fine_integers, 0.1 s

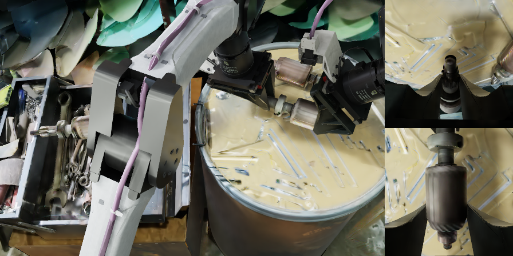R 385 -146 79, 18 63 -75, 91 -40 -12, 49. L 426 -48 76, -2 -20 -98, 92 -40 6, 23. Camera -1 7 697, 51 11 -86, 5 -99 -9
38498,-14620,7905,-21830,-13528,-7080,4873,42617,-4820,7608,24946,16296,-1808,2279

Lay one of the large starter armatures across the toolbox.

39685,-14632,11328,-21444,-14078,-8309,502,43404,-4985,11107,24376,16054,-1010,0
